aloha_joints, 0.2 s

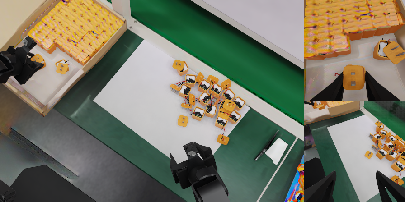R joints -18 45 20 -89 -49 46 39, 431 -225 146, 41 70 -59, 87 -50 1, 69. L joints 5 -43 -24 99 42 10 -45, 422 306 58, 63 -14 -77, -23 -97 -1, 35. Camera 185 -289 1394, 24 17 -96, 57 -82 0
[0.089, -0.753, -0.423, 1.723, 0.730, 0.176, -0.786, 0.35, -0.312, 0.781, 0.357, -1.550, -0.859, 0.811, 0.683, 0.69]

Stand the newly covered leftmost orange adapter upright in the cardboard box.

[0.091, -0.746, -0.428, 1.714, 0.721, 0.175, -0.782, 0.32, -0.312, 0.781, 0.357, -1.550, -0.859, 0.811, 0.683, 0.70]
